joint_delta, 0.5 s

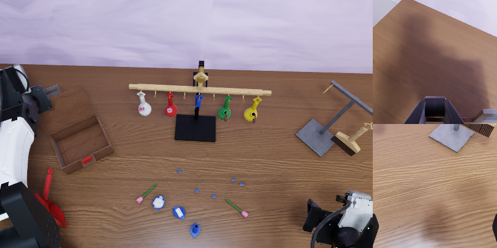R joints -18 24 28 -43 -5 -4, 203 -299 184, 76 -15 -63, -20 -98 0, 96. L joints 23 110 88 -19 -5 -3, 485 488 203, 65 38 -66, 50 -86 0, 18. Camera 66 59 849, 47 -1 -88, 1 -100 2

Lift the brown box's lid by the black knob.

L499506512494500499495
